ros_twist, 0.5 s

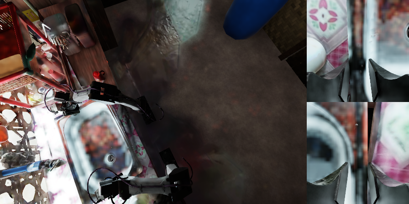R 470 -405 26, 67 12 -74, 9 -99 -8, 34. L 316 146 113, 49 13 -86, 9 -99 -10, 32. Camera 35 6 1054, -11 -22 -97, -90 43 0

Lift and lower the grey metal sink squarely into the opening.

right_twist: {linear: {x: 0.003, y: -0.006, z: 0.015}, angular: {x: -0.03, y: -0.08, z: -0.03}}
right_gripper: {position: 0.000}
left_twist: {linear: {x: 0.003, y: 0.003, z: -0.001}, angular: {x: 0.01, y: -0.01, z: 0.01}}
left_gripper: {position: 0.000}
